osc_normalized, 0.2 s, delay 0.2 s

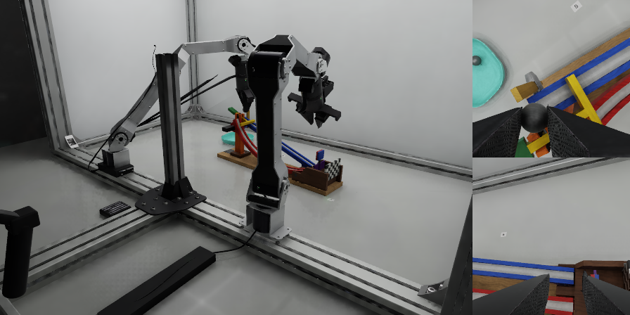R 376 -217 207, 60 15 -79, -2 -98 -21, 27. L 439 101 197, 29 14 -95, -57 -77 -28, 21. Camera -594 -693 500, 72 59 -36, 63 -78 0

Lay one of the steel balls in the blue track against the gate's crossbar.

[0.000, 0.000, 0.000, 0.000, 0.000, 0.000, 0.40, -0.003, -0.025, -0.005, 0.000, -0.004, -0.010, 0.81]
